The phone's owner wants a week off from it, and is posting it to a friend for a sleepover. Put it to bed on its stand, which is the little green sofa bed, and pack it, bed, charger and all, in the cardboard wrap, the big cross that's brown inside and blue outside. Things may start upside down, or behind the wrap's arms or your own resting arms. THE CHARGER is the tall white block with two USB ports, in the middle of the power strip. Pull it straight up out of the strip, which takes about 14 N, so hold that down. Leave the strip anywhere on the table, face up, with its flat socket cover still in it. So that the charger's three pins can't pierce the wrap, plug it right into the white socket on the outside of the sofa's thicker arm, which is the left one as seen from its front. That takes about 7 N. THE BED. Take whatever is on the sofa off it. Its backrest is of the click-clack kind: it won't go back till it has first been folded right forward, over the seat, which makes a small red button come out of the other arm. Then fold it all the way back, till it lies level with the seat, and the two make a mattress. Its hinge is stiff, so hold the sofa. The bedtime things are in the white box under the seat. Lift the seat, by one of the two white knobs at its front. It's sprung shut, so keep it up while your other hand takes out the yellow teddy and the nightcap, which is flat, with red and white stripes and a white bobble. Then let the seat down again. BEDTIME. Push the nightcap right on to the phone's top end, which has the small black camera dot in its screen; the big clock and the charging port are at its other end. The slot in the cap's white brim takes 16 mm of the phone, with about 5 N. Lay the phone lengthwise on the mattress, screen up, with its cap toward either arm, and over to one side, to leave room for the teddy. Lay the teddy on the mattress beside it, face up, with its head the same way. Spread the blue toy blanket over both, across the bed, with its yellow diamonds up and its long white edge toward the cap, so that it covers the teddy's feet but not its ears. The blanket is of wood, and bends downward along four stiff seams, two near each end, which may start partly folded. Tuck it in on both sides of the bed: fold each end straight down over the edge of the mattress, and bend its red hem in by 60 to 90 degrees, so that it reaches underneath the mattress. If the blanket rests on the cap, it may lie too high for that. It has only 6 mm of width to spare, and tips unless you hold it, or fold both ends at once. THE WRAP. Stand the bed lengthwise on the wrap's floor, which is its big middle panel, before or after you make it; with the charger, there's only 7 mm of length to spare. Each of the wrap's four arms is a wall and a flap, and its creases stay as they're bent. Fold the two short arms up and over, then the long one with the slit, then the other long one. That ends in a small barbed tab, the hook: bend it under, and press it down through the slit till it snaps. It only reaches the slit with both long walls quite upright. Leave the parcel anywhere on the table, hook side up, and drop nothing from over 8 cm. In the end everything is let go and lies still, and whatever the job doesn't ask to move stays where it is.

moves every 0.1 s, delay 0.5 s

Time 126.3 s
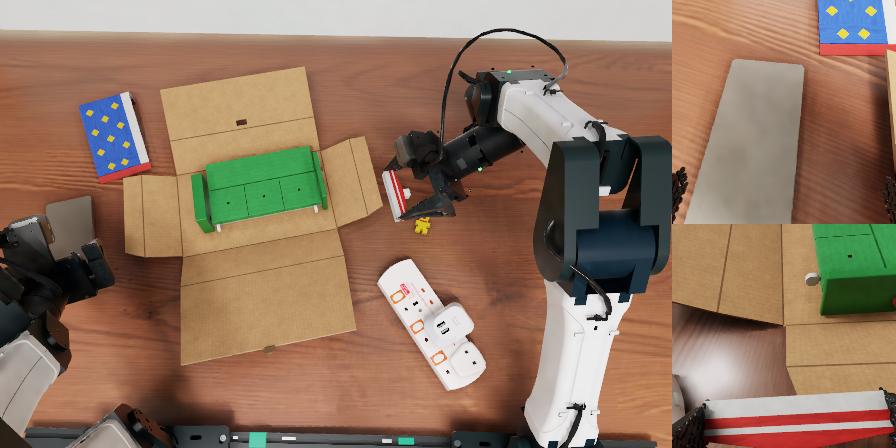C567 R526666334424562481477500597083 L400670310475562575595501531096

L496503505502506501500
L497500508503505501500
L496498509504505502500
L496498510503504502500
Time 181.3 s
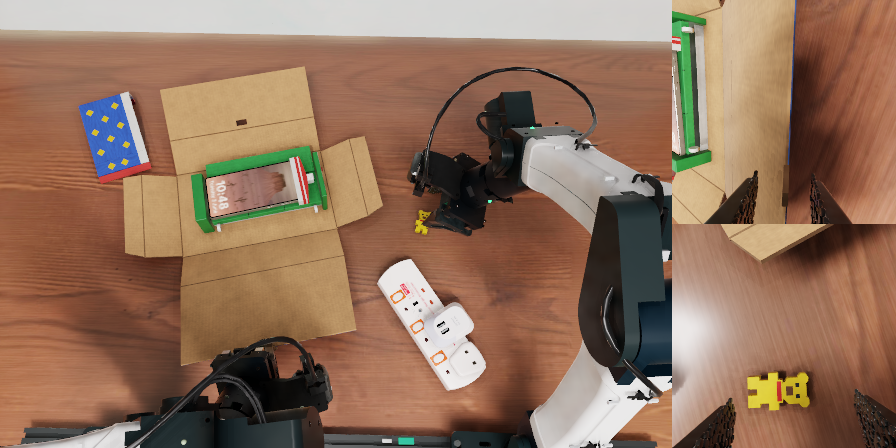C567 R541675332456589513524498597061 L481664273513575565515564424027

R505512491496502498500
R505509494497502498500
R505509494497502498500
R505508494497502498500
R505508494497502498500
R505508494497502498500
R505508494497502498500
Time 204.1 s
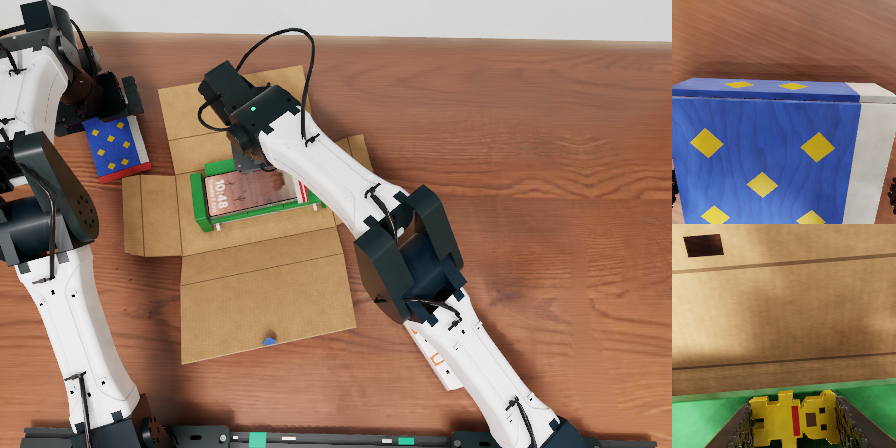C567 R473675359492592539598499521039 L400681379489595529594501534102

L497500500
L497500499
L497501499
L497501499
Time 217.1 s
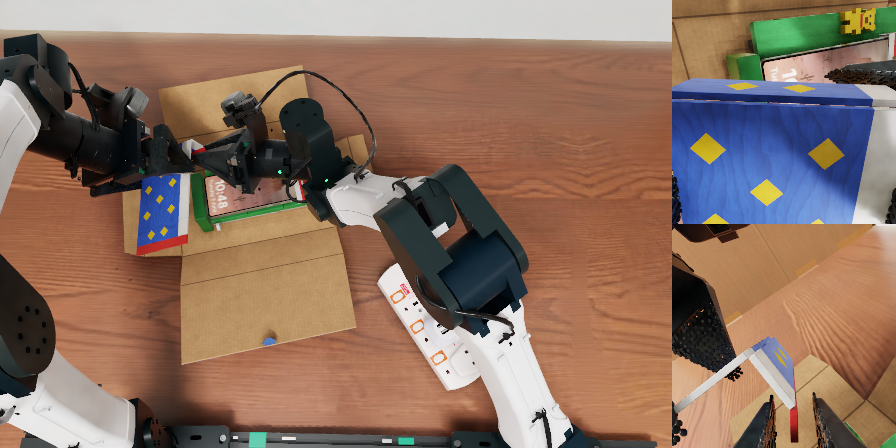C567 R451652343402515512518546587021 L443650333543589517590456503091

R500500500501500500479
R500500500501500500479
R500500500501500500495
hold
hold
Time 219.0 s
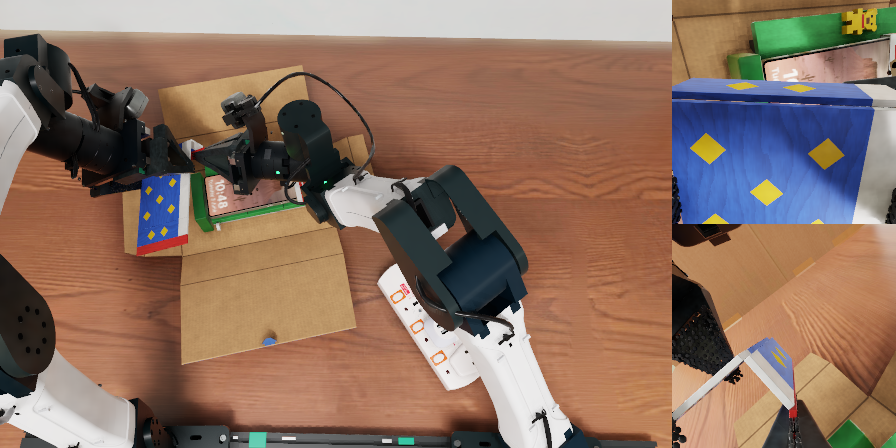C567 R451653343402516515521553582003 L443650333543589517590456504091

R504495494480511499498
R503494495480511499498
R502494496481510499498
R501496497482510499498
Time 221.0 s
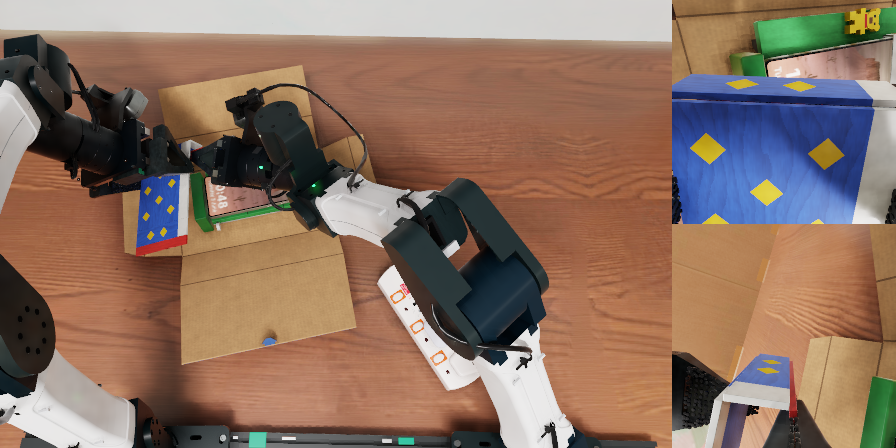C567 R450652343409531527539584537002 L442650333543589517590456504091

R497483501503499503498
R497486501503499503498
R497489502502498502498
R498491500502499502514
R499493499501500501513
R513485496503499502510
R527477494504498503500
R535474488504498503508 L498500500498497500490
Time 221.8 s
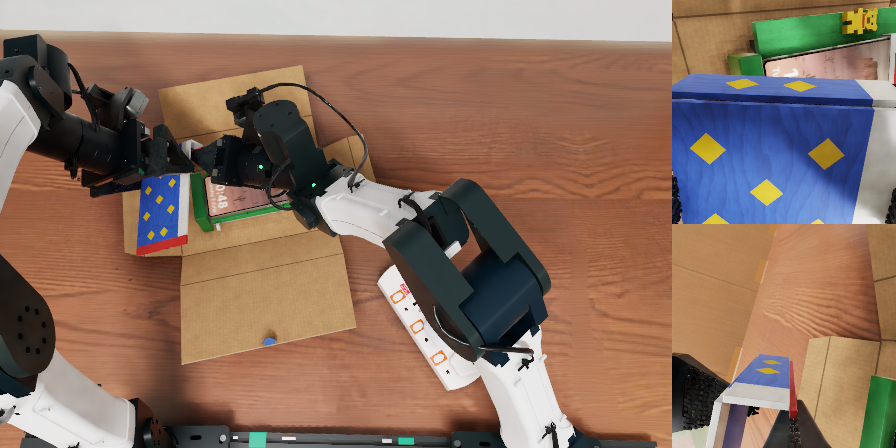C567 R450652343409531527540584536002 L442650333543589517590456504091

R538467488505499504507 L498500500498497500490
R529467476501500504500
R520473464496501503500 L498501501
R514478458493502503500 L498501501
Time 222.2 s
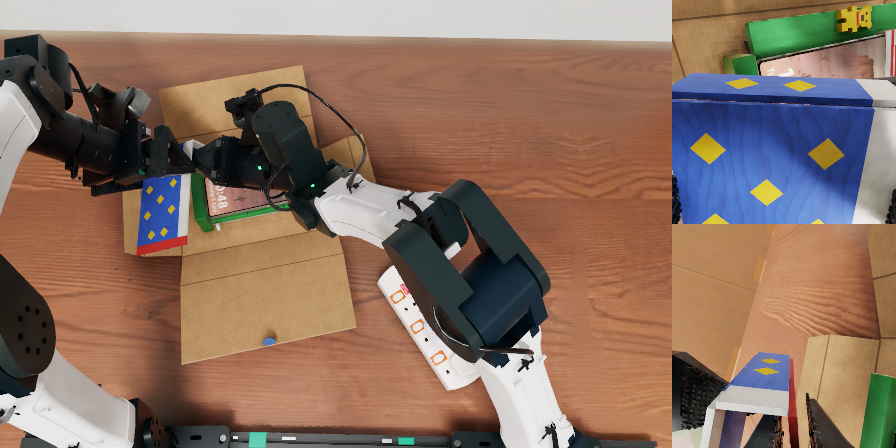C567 R452653341410533527541584535015 L443650333544588517590456501091

R509482465493503503500 L498501501
R505486465491504502500 L499502500
R504489463490506502500 L499502500
R503489459489507502500 L499503500
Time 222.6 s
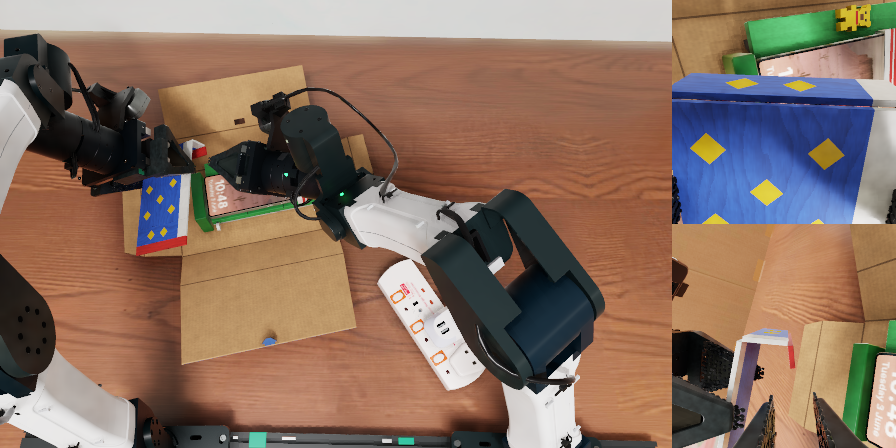C567 R462647336410533529541584534021 L443649333544588517590455501091

R503489469492506503500 L499503500
R502491476493507503500 L499503500
R502495479493507502500 L499503500
R500497478493506502500 L499503500
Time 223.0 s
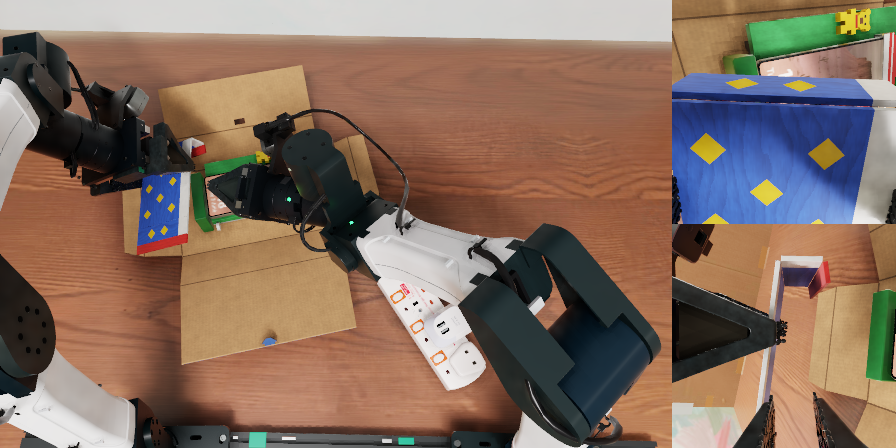C567 R462644323411535528543586526021 L443649333544588517589455503092

R501495481494505503500 L499503500
R503495486495505503500 L499503500
R505495492496504502500 L499503500
R504495493497504502500 L499502500
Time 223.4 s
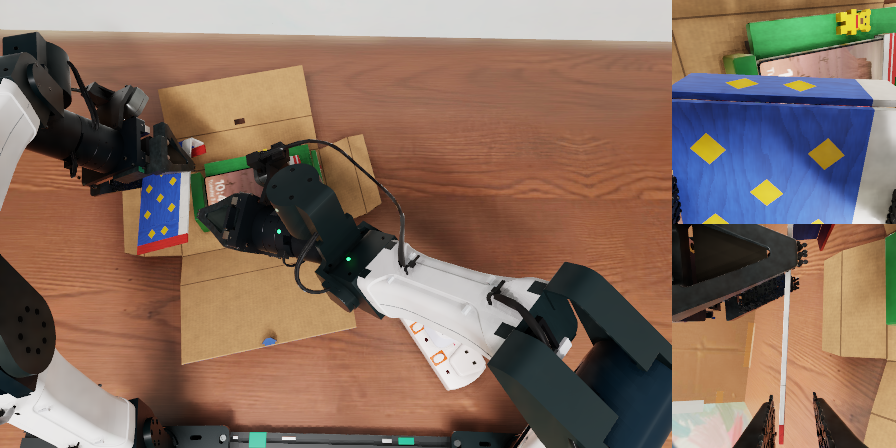C567 R460643312412538530544588518021 L443649333544588517589455503092

R503496493497503502500 L499502500
R502496491497502502500 L499502500
R502497490497502502500 L499502500
R502496491497502503500 L499502500
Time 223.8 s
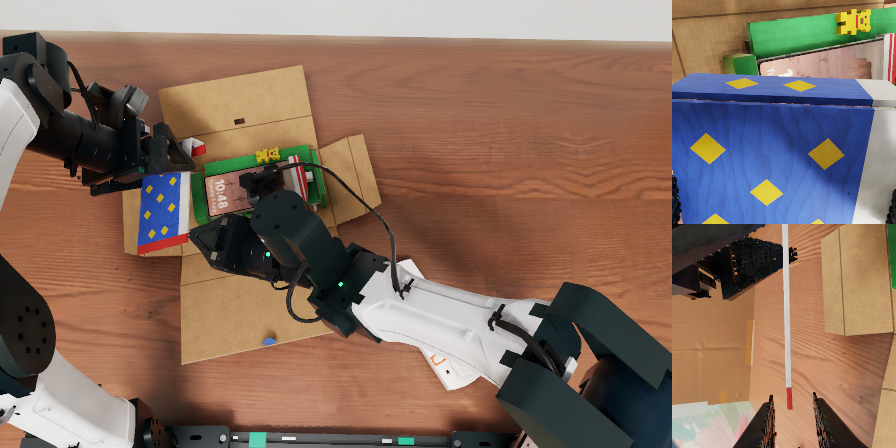C567 R458643307413539531545589513021 L443649333544588517589455503092

R503496491497502503500 L499502500
R504495494498502503500 L499502500
R505494497499501503500 L499502500
R505493498 L499502500
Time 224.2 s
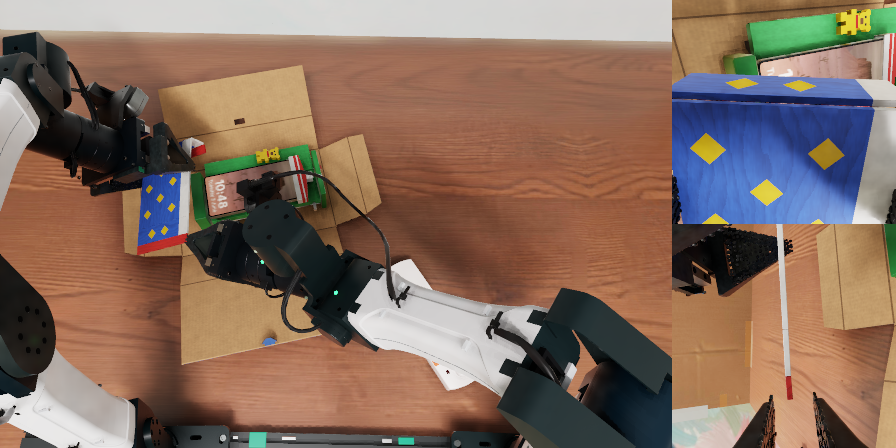C567 R457644305414540532545589510021 L443649333544588517589455503092

R506493498
R506493498
R506493498
R505493498
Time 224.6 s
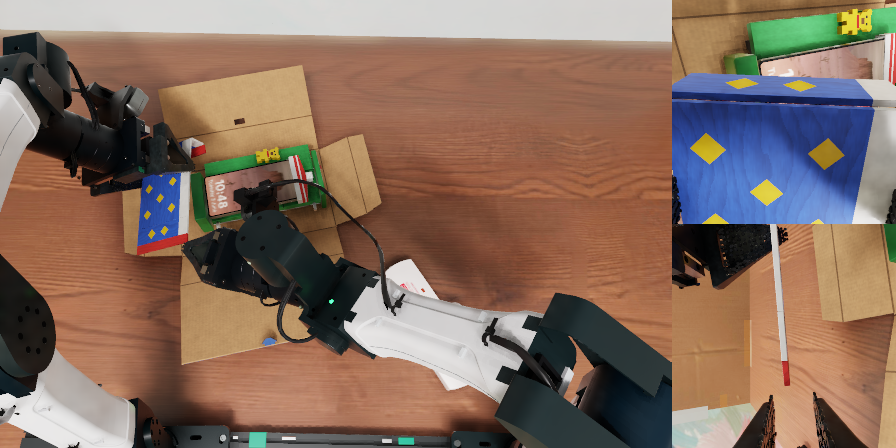C567 R457644303415541532546589508021 L443649333543588517589455503092

R505493498
R504493499
R503494499
R503494499
R503493499
R503493500
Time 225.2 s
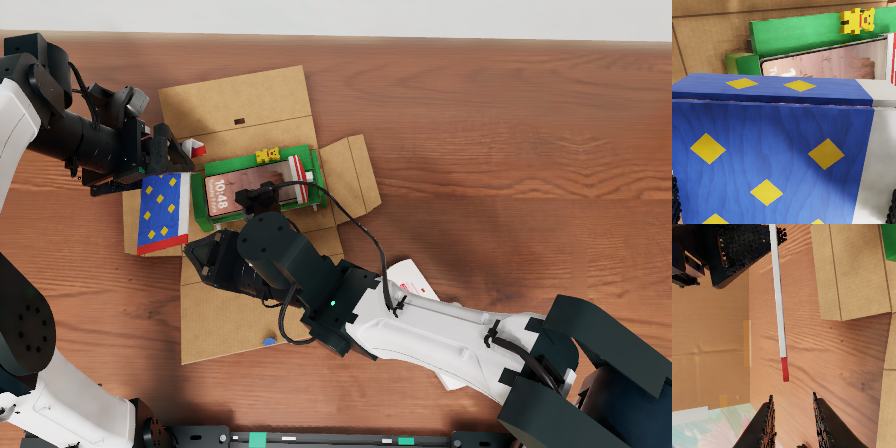C567 R457644303415541532546589507021 L443650333543589517590456504092

R503494500
R503494499
R503494499
R503494499
R503494500
R503493500
R502494500
R502496500
R502496500
R502497500
R502497500
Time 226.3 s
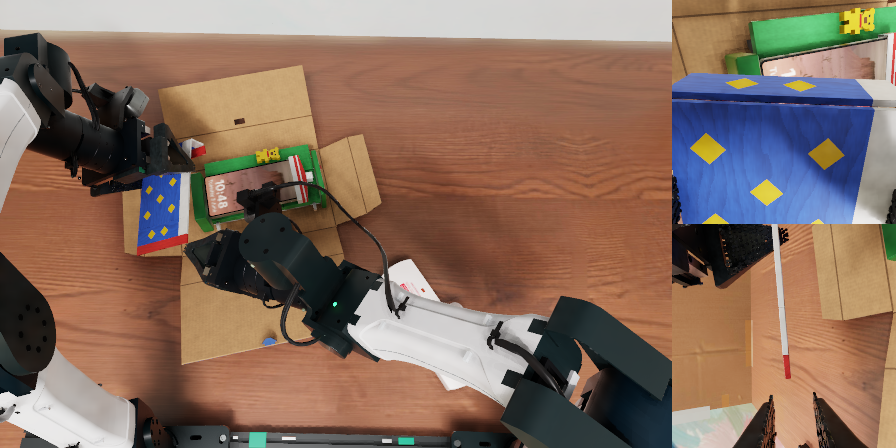C567 R458644303415540533545589507021 L443650333543589517590456504092

R502497500
R494498504501500502500
R488499507503500502500
R485502508503500501500
R483507509
R482507508
R483504507
R484503506
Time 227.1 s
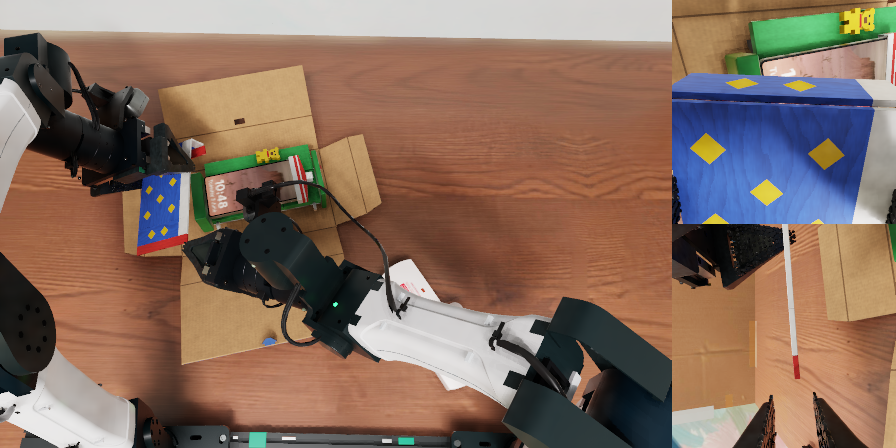C567 R457642303414538533543590508021 L443650333543589517590456504092

R485503506
R486505505501499500500
R486506505
R488505505
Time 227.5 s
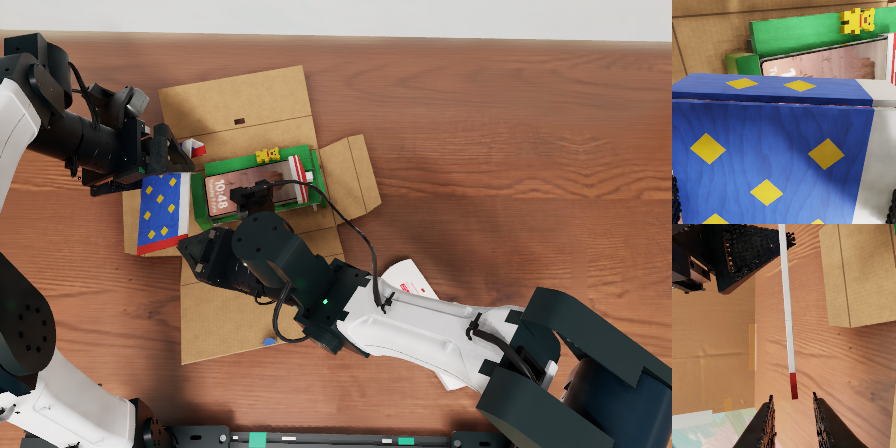C567 R454645305414539534544590508021 L443650333543589517590456504092

R489502504
R490500503
R491499503
R491500503
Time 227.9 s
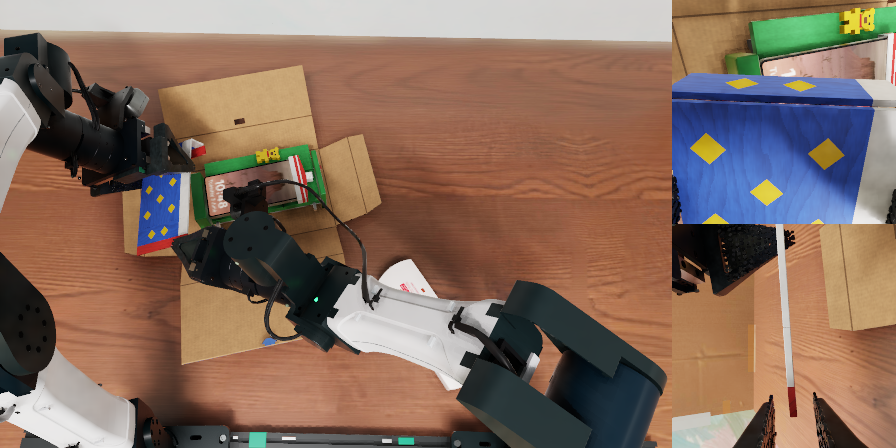C567 R452647305414539534544589508021 L443650333543589517590456504092

R491500504
R491500504
R491500504
R492500503
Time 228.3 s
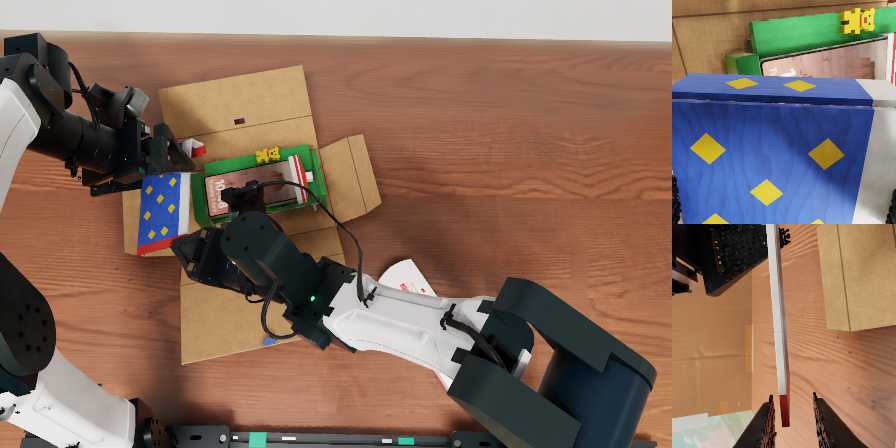C567 R451647306414539533544589508021 L443650333543589517590456504092

R492500503
R494501502
R494500502
R494500502
R494500502
R495501501
R495501501
R495501501
R495501502
R495501502
R495501501
R495501502
R495501502
R495501502
R495501502
R495501502
R496501501
R498500500
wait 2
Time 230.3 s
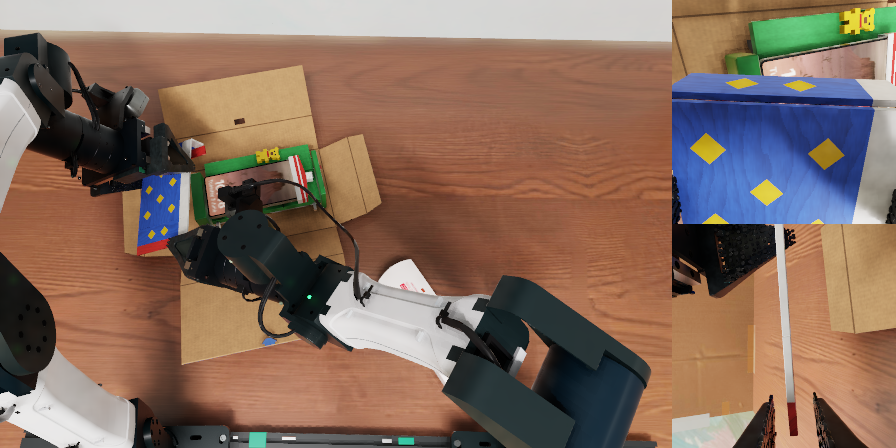C567 R450647306414539533543590509021 L443650333543589517590456504092

hold
R499500500500500499479
R499500500500500499479
R499499500500500499494
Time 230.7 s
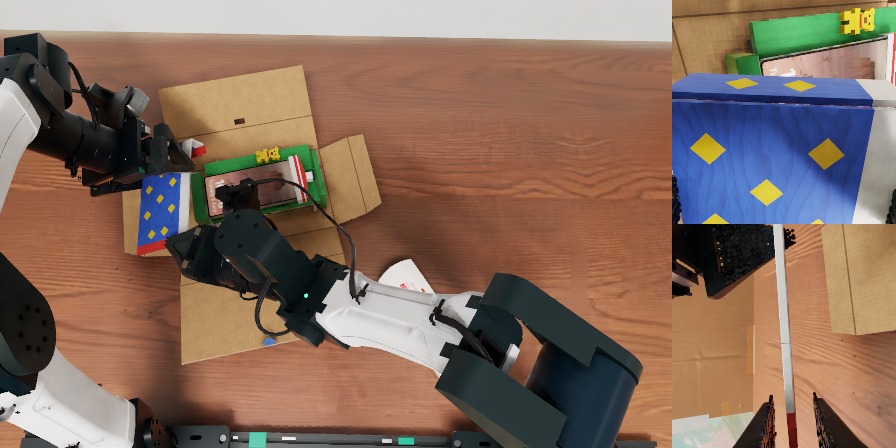C567 R450647306414538533543590509021 L443650333543589517590456504092

hold
hold
hold
hold
hold
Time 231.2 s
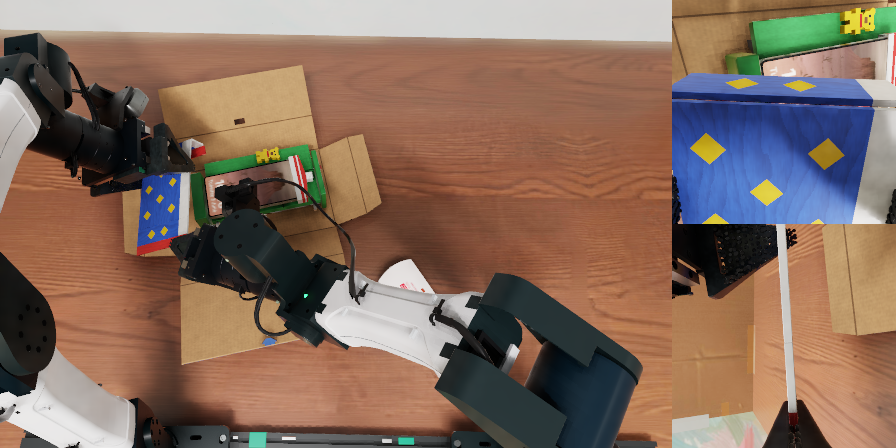C567 R449647306414538533543590509003 L443650333543589517590456504092

hold
hold
R504505500505497500498
R508510500510495500498
R509512500515492500498
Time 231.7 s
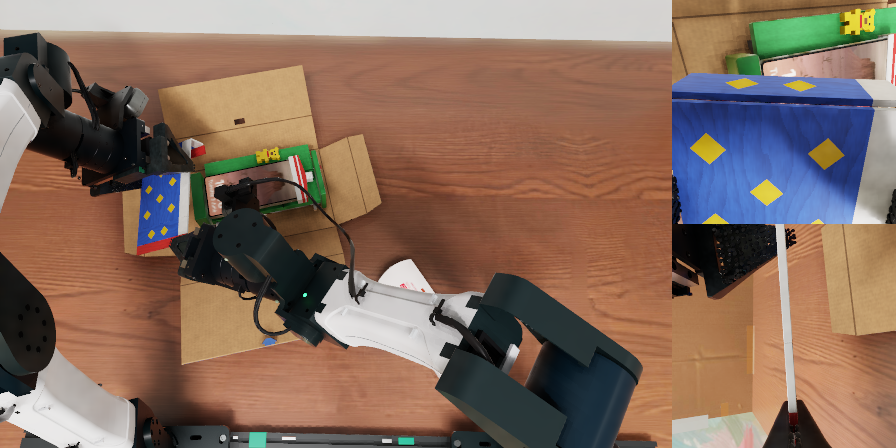C567 R449647307414539533544589509002 L443650333543589517590456504092

R510512499516491500498
R510512499516491500498
R511512499516491499498
R511512499516491499498 L502499499
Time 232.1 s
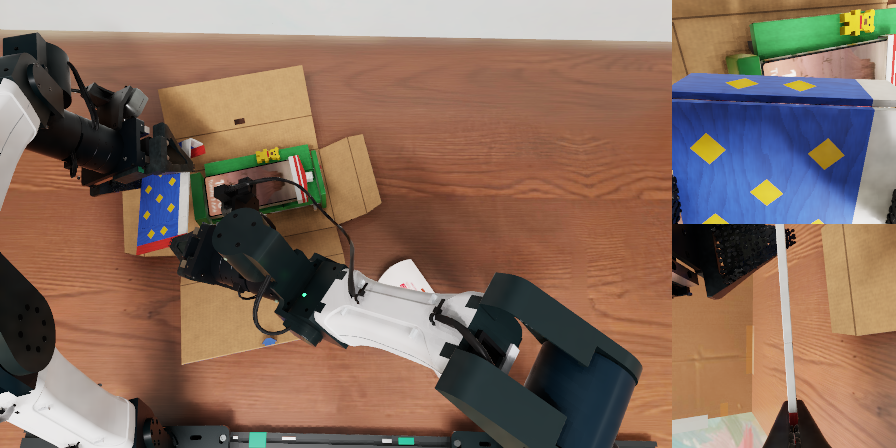C567 R449648307413537534543589513003 L442650333543589517590456503092

R511513500516491498498 L502499499
R512513500516491498498 L502499499
R512513500516491498498 L502499500
R512514501516491498498 L502499499
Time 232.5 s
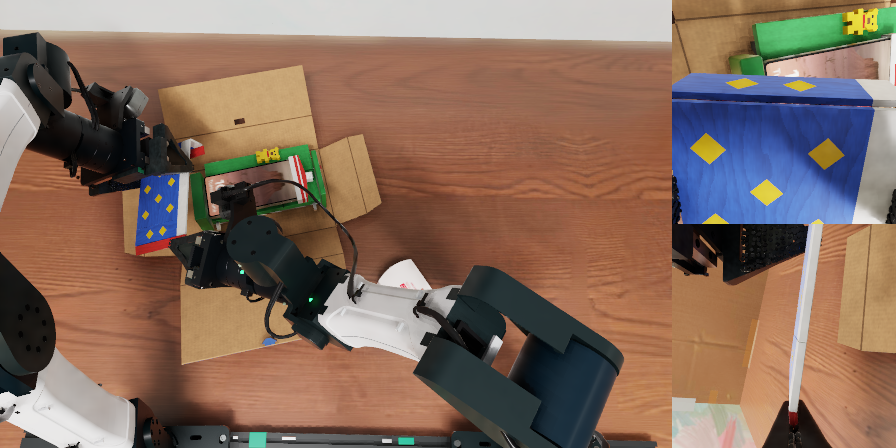C567 R449648306410529532539586534003 L442650333542589517590457503092

R512514501516491498498 L502499500
R512513501516492498498 L502499500
R511513501516492499498 L502499500
R510509503517492500498 L502499500
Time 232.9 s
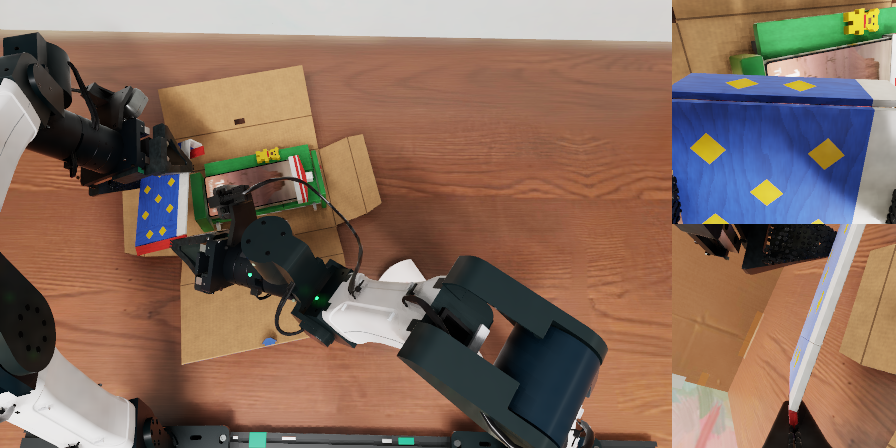C567 R449649306407523528534578552003 L442650333542589517590457503092

R508506505518492500498 L502499500
R508505505517492500498 L502499500
R507504506518492500498 L502499500
R507504506518492500498 L502499500
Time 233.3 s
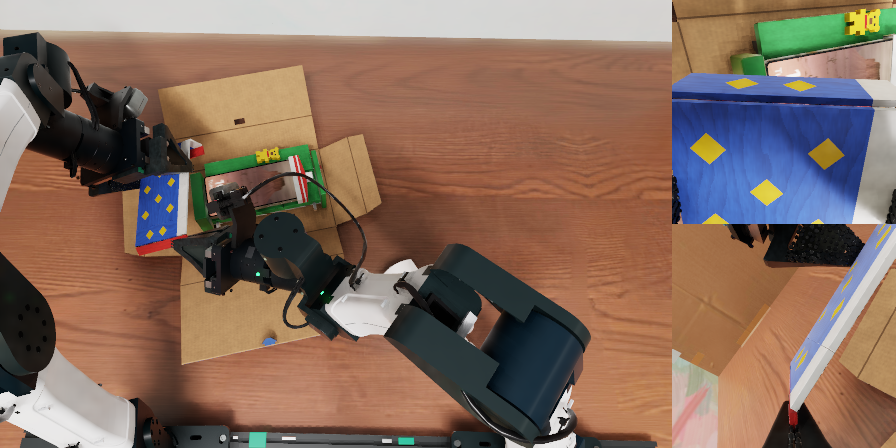C567 R449649307404517522528567569003 L442650333542589517590457504092

R507504506518492500498
R508505506518492501498
R508505507518492501498
R508506507517492501498
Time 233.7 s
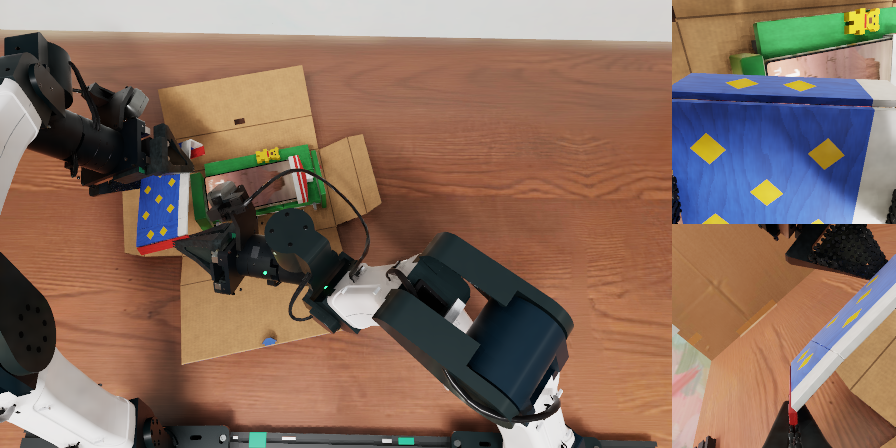C567 R450650307402512516520553583003 L442650333542589517590457504092

R508505507517493500498 L502499500
R508506507517493500498 L502499500
R508506507517493500498 L502499499
R509507508517492500498 L502499500
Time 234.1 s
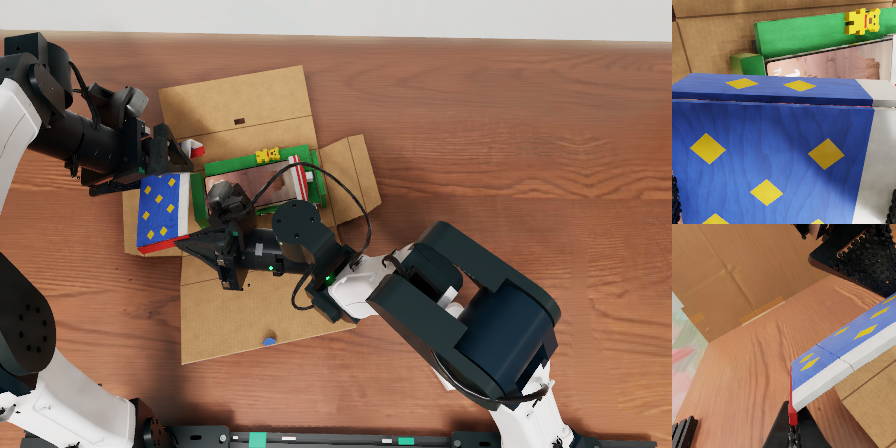C567 R450650307401508508511536593003 L442650333542589517590457504092

R509509508516493500498 L502499500
R509509508516493500498 L502499500
R509509509516493500498 L502499500
R509509509516493499498 L502499500
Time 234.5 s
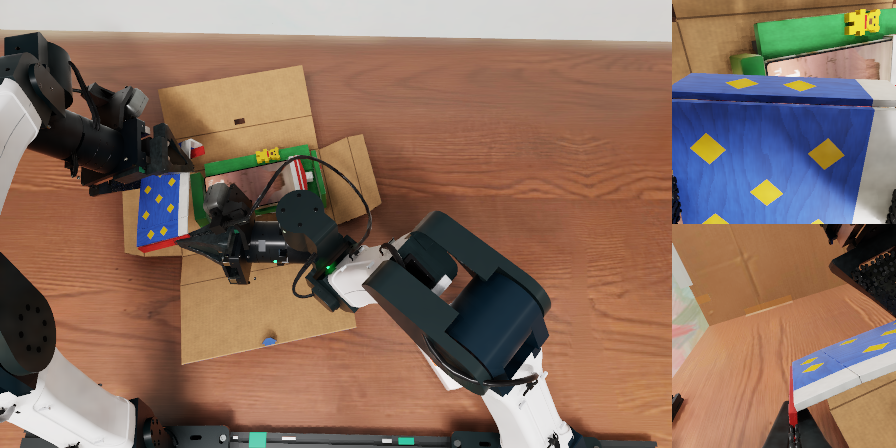C567 R450650308400507501502517598003 L442650333542589517590457504092

R509509509516493499498 L502499500
R508509508516493500498 L502499499
R507509507516493500498
R506509507515494500498
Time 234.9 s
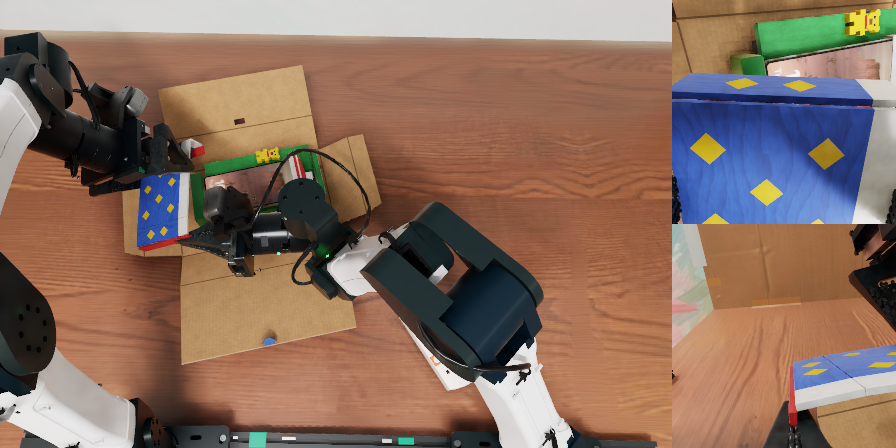C567 R450651308400506492492498600003 L442650333542589517590457504092

R505509505514495500498
R505508505509497500498
R505507505505499500498
R505507504
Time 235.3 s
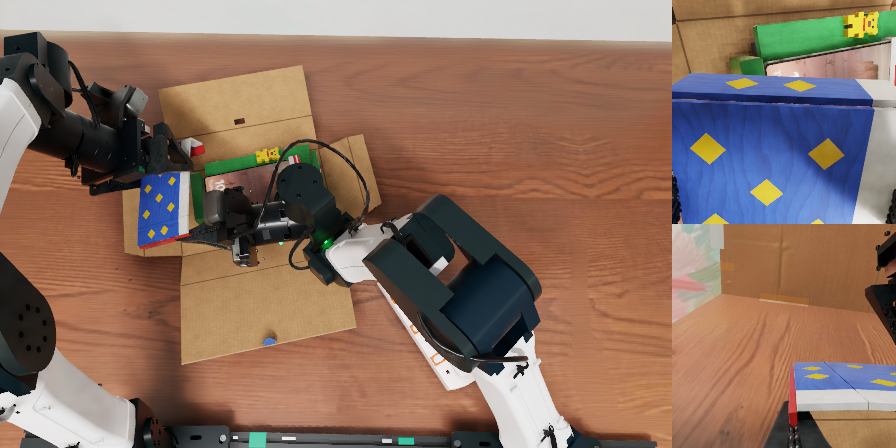C567 R450651309401507484483480597003 L442650333542589517590457504092

R505506504
R505506504
R505506504
R505506504
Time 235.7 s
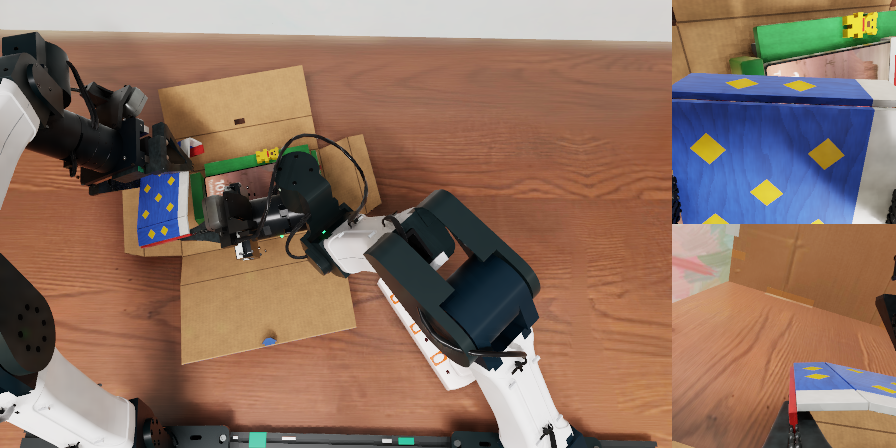C567 R451652309402509481479469593003 L442650333542589518590456503092

R505506504
R505506504
R505506504
R504505504
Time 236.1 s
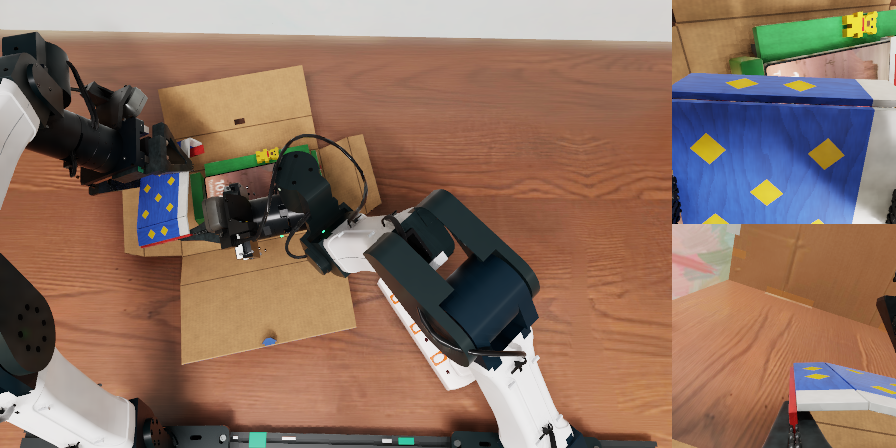C567 R451652309402508481479468592003 L442650333542589518590456503092

R503503502
hold
hold
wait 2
R500500500
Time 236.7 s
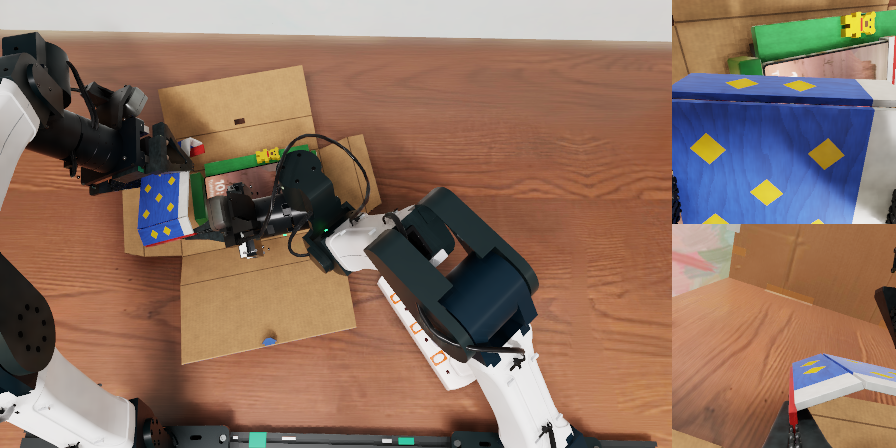C567 R452653310402509481479469593003 L442650333543589518590456503092

R499500500
hold
R499500501500500500514
R499501501500500500513
R513497501500500500509
R526492500 L492502503502500505490
R537494500500501499486 L491507515498498511490
R541491497500501498486 L491511528495497515490
R539488490502505494500 L496515539492495520490
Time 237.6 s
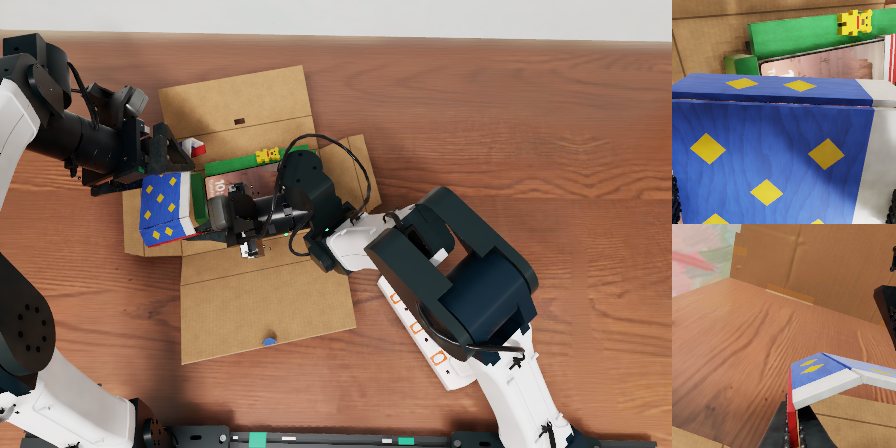C567 R452654311402509480478469593014 L445649332547587516588452504092

R537492484502509489500 L499521541490492523490
R524490485505507492500 L495517528493492520490
R517493492508508491500 L498517526495491521490
R517501495506509487500 L502516527496490523490
